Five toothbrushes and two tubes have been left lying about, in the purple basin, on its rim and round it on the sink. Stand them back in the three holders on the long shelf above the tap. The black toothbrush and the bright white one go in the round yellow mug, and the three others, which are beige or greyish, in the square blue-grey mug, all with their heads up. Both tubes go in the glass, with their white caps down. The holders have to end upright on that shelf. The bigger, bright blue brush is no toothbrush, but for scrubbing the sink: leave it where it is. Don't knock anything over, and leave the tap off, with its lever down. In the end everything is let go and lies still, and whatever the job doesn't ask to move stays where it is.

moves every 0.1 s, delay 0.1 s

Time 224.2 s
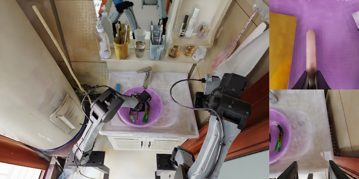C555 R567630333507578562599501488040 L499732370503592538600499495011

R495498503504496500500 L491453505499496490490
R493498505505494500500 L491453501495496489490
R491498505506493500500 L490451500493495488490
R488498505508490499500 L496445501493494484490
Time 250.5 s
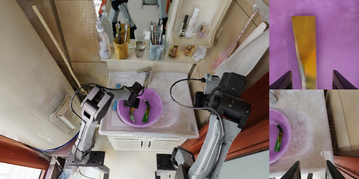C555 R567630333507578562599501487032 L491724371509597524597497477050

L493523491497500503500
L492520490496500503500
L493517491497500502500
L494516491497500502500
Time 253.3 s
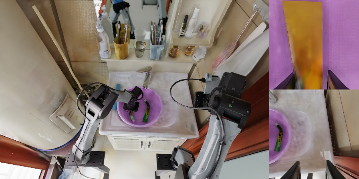C555 R567630333507578562599501487032 L490735370507597521597498477036

L501499500500500500490
L501499501500500500490
L501499501500500500490
L501499502501500499490
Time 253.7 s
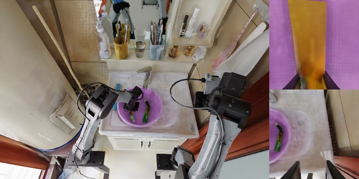C555 R567630333507578562599501487032 L490735370506598521597498478023

L501499502501500499490
L500499501500500500490
L500499501500500500495
L501499501500500500495
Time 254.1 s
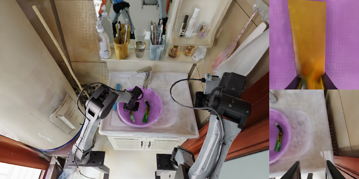C555 R567630333507578562599501487032 L490735370506598521597498478021

L501499501500500499495
L501499501500500500505
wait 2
L501499502
L501499502
L501499502
L502499502
L502499502
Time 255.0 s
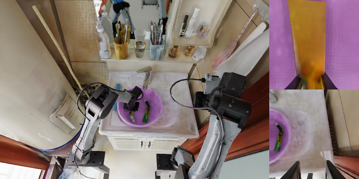C555 R567630333507578562599501487032 L489735370506598521597499478021

L502499502
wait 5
L500495499
L500490499
L501479498
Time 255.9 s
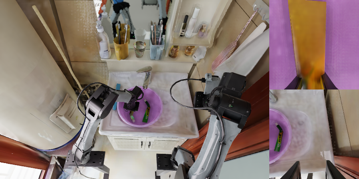C555 R567630333507578562599501487032 L489735369506598520597499478021

L502468498
L500453501503500496500
L499439506505500493500
L497427508506500491500
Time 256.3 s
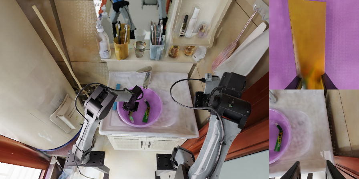C555 R567630333507578562599501487032 L488729367503599517597501477021

L494423508505501490500
L492420511505502489500
L493418512506503487500
L497416510507505486500
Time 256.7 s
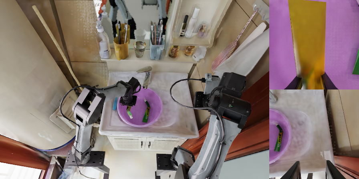C555 R567630333507578562599501487032 L485708367509598518597495478021

L501415506508506486500
L507416502509507485500
L511417499510508485500
L512418495512508485500
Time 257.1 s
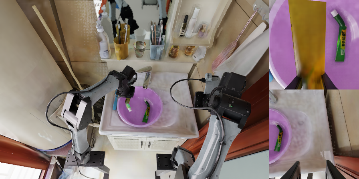C555 R567630333507578562599501487032 L485688368519596521596487475021

L513418492513509485500
L513418489515509485500
L514417488517510484500
L513416489519511485500
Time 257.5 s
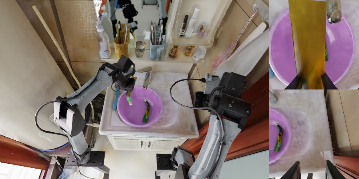C555 R567630333507578562599501487032 L488662367534589532591477467021

L511416491520511486500
L507418498522510487500
L505421502524510488500
L502425508525509489500
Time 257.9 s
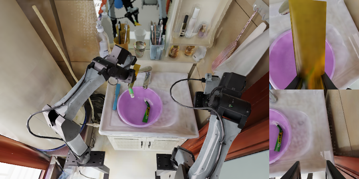C555 R567630333507578562599501487032 L492639367548576545585473455021

L500426514527508490500
L498429518528507492500
L496434521529505494500
L497441524528503496500
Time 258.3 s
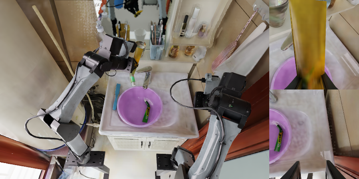C555 R567630333507578562599501487032 L494618373558556559579478443021

L498449527527502499500
L499456531527499501500
L499460534527497502500
L499463536527495504500
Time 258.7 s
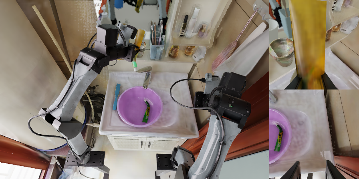C555 R567630333507578562599501487032 L497602381563533570576491436021

L499464537527493504500
L500470539526492505500
L501475540525491506500
L498484530518493506500
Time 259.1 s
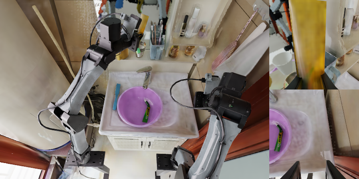C555 R567630333507578562599501487032 L500592393560513579579509439021

L498489528516493506500
L498487527517493504500
L496486525516493504500
L496492523513493504500
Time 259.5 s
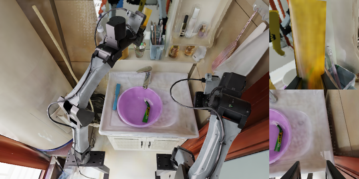C555 R567630333507578562599501487032 L503591402556501583581521445021

L495492521511494504500
L494491518511494503500
L492490515510495502500
L491491511508496502500
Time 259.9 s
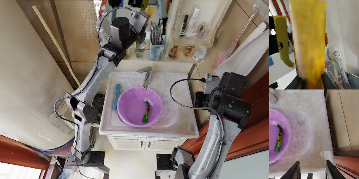C555 R567630333507578562599501487032 L506591409553495585582528450021

L490492510507496502500
L491491510507496501500
L491491511507495501500
L491492512507495501500
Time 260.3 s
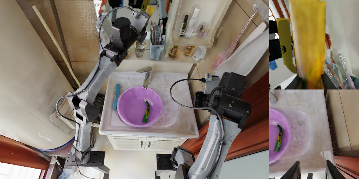C555 R567630333507578562599501487032 L506591411552492585582531453021

L491492511507495501500
L490492508506496501500
L489491505505496501500
L489490504504497501500
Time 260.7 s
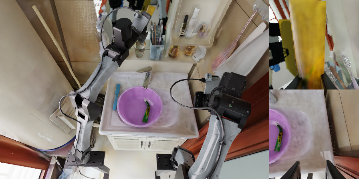C555 R567630333507578562599501487032 L507592413551489585583534455021

L489490504504497500500
L489491503503497500500
L491494503502498500500
L494496501
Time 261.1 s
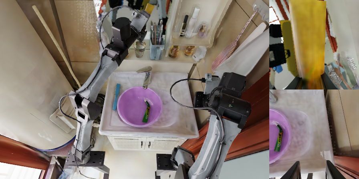C555 R567630333507578562599501487032 L505591414550488586583535457021

L497496499
L499497498
L500498498
L500498498
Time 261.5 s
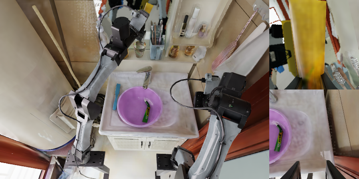C555 R567630333507578562599501487032 L504590415549487586584535458021

L500498498
L500498498
L500498498
L500498498
L500498499
L500498499
L500498498
L500498498
L499500499
L499502499
L499506498501500501500
L498513498
L498520498
L497523497
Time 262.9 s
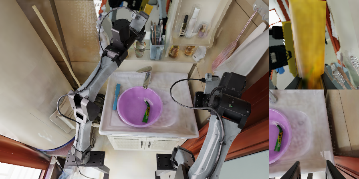C555 R567630333507578562599501487032 L504592415549485586584535459021

L498528497
L499532497499500503500
L500533498499500503500
L500532498499500503500
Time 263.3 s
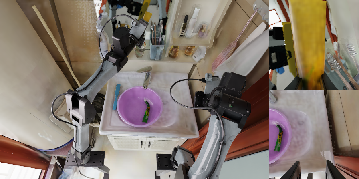C555 R567630333507578562599501487032 L504600414549485586584536459021

L500523497
L500519496
L499514495
L499513495
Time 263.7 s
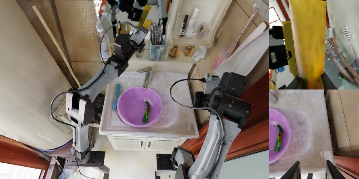C555 R567630333507578562599501487032 L504608415549486586583537459021

L500510495
L500510495
L500510495499500502500
L500510495
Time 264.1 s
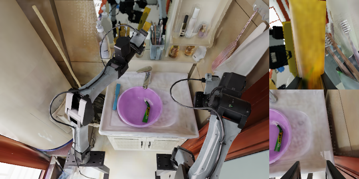C555 R567630333507578562599501487032 L504611414549486586583537459021

L500509495
L500509495
L500509495
L501507495
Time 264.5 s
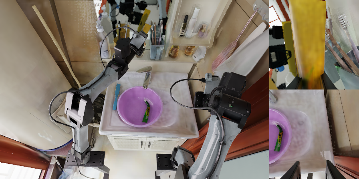C555 R567630333507578562599501487032 L504613414549487586583538459021

L501505495
L500503495
L500503496
L500503495
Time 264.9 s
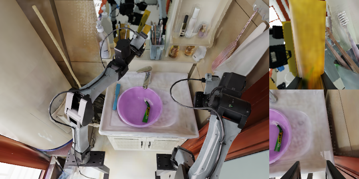C555 R567630333507578562599501487032 L504614414549487586583538459021

L500502495
L500501497
L500500498
hold
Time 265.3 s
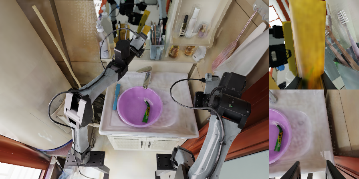C555 R567630333507578562599501487032 L504615414549488586583538459021

hold
hold
hold
hold
L501500499500500500523
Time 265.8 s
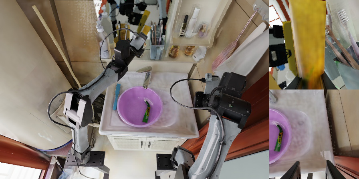C555 R567630333507578562599501487032 L503615414548488587583538459021

L501500499500500500523
L500501500500500500513
L500502501
L501504501
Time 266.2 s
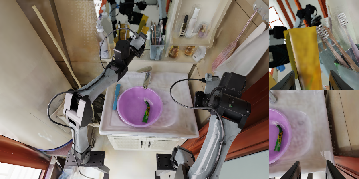C555 R567630333507578562599501487032 L503614413548487586583538459043

L501504501
L498504497
L496503492
L490500483
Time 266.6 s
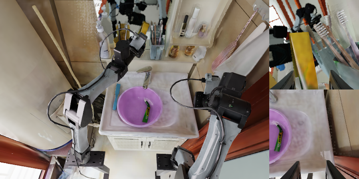C555 R567630333507578562599501487032 L503615413548488587583538459043

L485494474
L484495466499500500500
L487499461497499500500
L491503466496499500500
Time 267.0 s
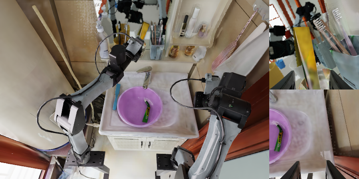C555 R567630333507578562599501487032 L499616405548489587583538459043

L497518473490498500507
L501532478485496500507
L503537480483495500500
L504539482482494499500
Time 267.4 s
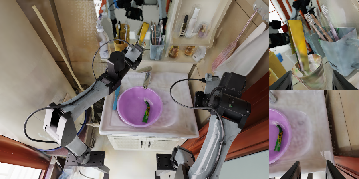C555 R567630333507578562599501487032 L498618393548496588582537457050

L503537484482493498500
L502534487483493497500
L503536488483493497500
L504538488482492498500
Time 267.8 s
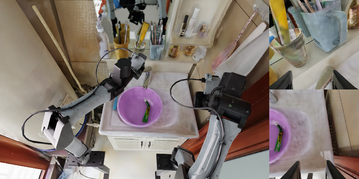C555 R567630333507578562599501487032 L500631385544516588583531453050

L505537488483493498500
L506537488483492497500
L506541489482492498500
L507544490482492498500
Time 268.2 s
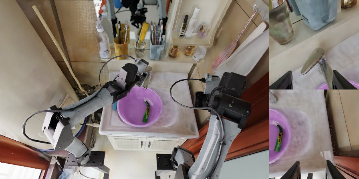C555 R567630333507578562599501487032 L502642379539532586585524453050

L509547491482492498500
L511550491481492499500
L511550490481492500500
L512547490482491499500
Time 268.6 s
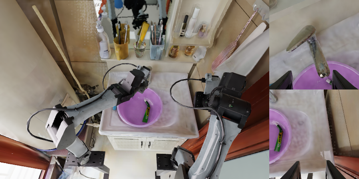C555 R567630333507578562599501487032 L504655374533549581587517454050

L513542490483491498500
L514538491484490498500
L515537491484490498500
L515537491484490497500
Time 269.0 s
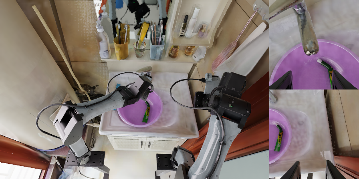C555 R567630333507578562599501487032 L507669368526565572589512457050

L515538491484490498500
L516540490483490498500
L518541488483491497500
L518542487483491497500
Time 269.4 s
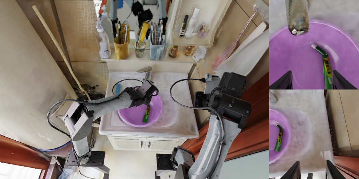C555 R567630333507578562599501487032 L509682364519576562592508463050

L515529492487493497500
L515530493487493497500
L516534492486493498500
L516539491486493499500
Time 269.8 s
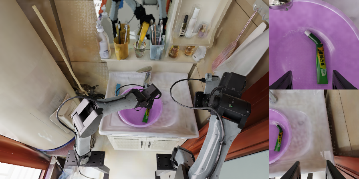C555 R567630333507578562599501487032 L511691360515584553595503468050

L515540492487494499500
L513534495489494499500
L512528498490495499500
L511524499491495499500
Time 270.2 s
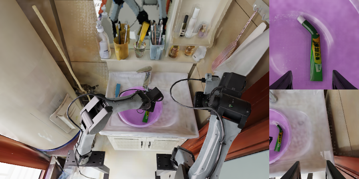C555 R567630333507578562599501487032 L514702358512589544596501472050

L509518499493496499500
L507517501495497499500
L507516503496497499500
L507517504496497499500
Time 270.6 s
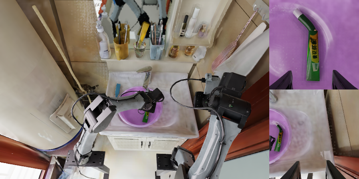C555 R567630333507578562599501487032 L515705357511591540596500474050

L507518505496497499500
L507516505496497499500
L508516505496497499500
L508513505497497498500
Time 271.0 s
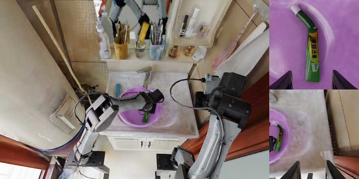C555 R567630333507578562599501487032 L515709357510592538597500474050

L507511505497497498500
L506509505497497499500
L505509505497498499500
L504509504498498499500
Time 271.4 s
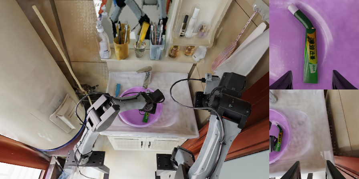C555 R567630333507578562599501487032 L516709357510592537597500474050

L503509504498498499500
L502508503498497500500
L501504504
L500501503
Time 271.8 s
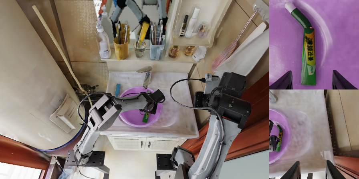C555 R567630333507578562599501487032 L517712358510593536597499475050

L499500502
hold
hold
L498501499
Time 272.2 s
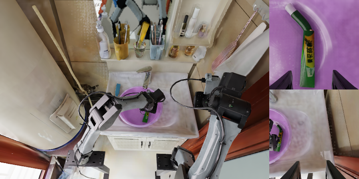C555 R567630333507578562599501487032 L518712359510593536597498477050

hold
L499506503500501500495
L500511506500501500495
L501522513
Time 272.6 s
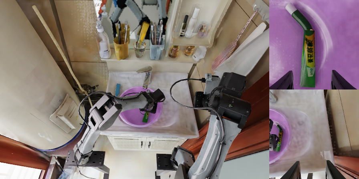C555 R567630333507578562599501487032 L517712359510593536597498477047

L502529518
L504532520
L504529519501503500500
L505519514502504500500
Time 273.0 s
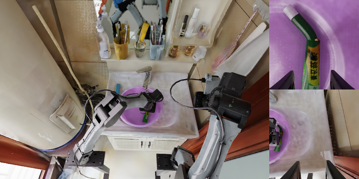C555 R567630333507578562599501487032 L517723365509593535598498479045

L505514511502504500500
L506511511502504499500
L506511511501503499500
L503509508501503500500
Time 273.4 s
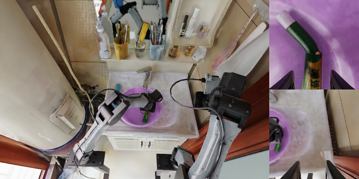C555 R567630333507578562599501487032 L518728368510593536598498478045

L503507507501503500500
L504505506501503499500
L505505507501503499500
L504506507501503500500
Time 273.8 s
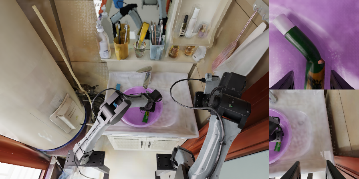C555 R567630333507578562599501487032 L518731370510593535598498478045

L504505505502503500500
L503505505502503500500
L503505505
L502504504
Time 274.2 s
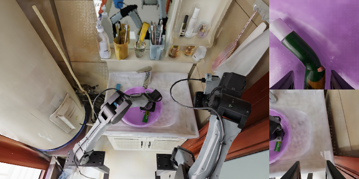C555 R567630333507578562599501487032 L519733371510593535597498477045

L502502504
L503499503
L503499503
L503499502
L502500502
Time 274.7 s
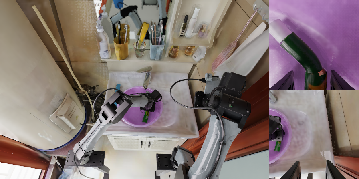C555 R567630333507578562599501487032 L519734372510593535597498477045

L502500502
hold
hold
hold
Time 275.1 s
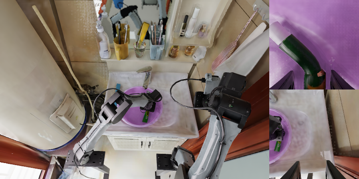C555 R567630333507578562599501487032 L519734372510593536597499475045

hold
hold
hold
L500500500500499500495
L500501500500499500495
